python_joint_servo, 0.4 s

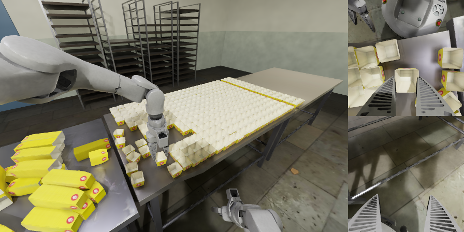R joints -68 0 1 -101 1 -55 0, 421 -235 -224, 48 0 -88, -2 -100 -1, 119. L joints -55 24 130 -78 -10 -22 -58, 538 107 75, 0 0 -100, -38 93 0, 53. Base. Camera 42 27 631, 84 1 -54, 0 -100 -2
right.servo_j([-1.183, -0.001, 0.015, -1.771, 0.016, -0.964, -0.001])
right.gripper.move(0.119)
left.servo_j([-0.954, 0.419, 2.272, -1.359, -0.179, -0.377, -1.016])
left.gripper.move(0.053)
base.move(0.000, 0.000, 0.000)

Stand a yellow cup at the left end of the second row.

left.servo_j([-0.942, 0.362, 2.267, -1.362, -0.280, -0.215, -1.037])
left.gripper.move(0.052)
